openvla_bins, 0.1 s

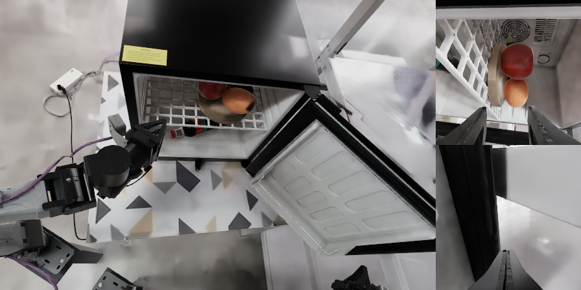R 412 359 702, 58 -65 50, 77 63 -8, 0. L -137 -40 594, 45 -66 60, 28 -53 -80, 32. Camera 871, 22 -43 -88

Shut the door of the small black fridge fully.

128 128 128 128 128 128 0 121 126 122 128 129 129 153
